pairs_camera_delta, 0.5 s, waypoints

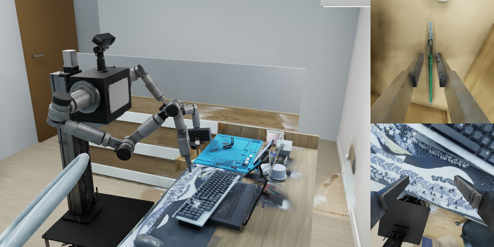R 21 198 1518, 21 92 34, 1 35 -94, 67. L 92 199 2029, 12 94 32, -98 5 21, 19. Base. Camera 809, 0 -94 -34

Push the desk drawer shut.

R: rotation rx=-0.1 ry=-0.1 rz=+0.0 grip=+1 | L: position x=+1 y=-77 z=-27 rotation rx=+0.2 ry=+0.3 rz=+0.0 | base forward=+0 left=+0 turn_left=+0.0
